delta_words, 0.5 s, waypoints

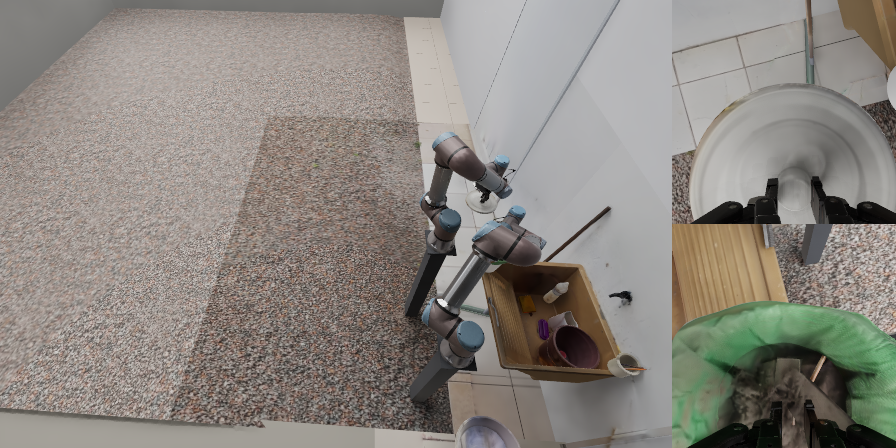R 911 1646 1068, -4 99 -10, -95 -1 32, 20. L 885 1549 1366, 0 100 0, -33 0 -95, 29. Camera 2095, 0 80 61, 100 0 0

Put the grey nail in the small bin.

R right 37 up 71 near 24 tipaway 0 L right 0 tipaway 0 close 29
